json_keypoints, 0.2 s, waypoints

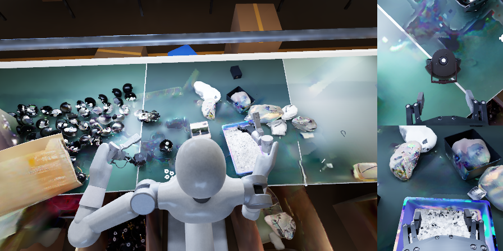R 458 -333 183, 79 19 -59, 25 -97 1, 71. L 268 398 164, 19 -13 -97, -67 -75 -3, 71. Camera -110 46 1288, 47 -1 -89, -4 -100 -1
{"right": {"points": [363.4, -356.1, 253.3, 446.6, -289.0, 182.3, 469.1, -376.8, 183.6]}, "left": {"points": [244.3, 413.3, 280.5, 237.4, 364.0, 162.3, 297.7, 431.5, 165.3]}}

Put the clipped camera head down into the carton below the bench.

{"left": {"points": [240.7, 415.4, 279.2, 229.9, 368.3, 160.3, 291.4, 434.8, 163.0]}}
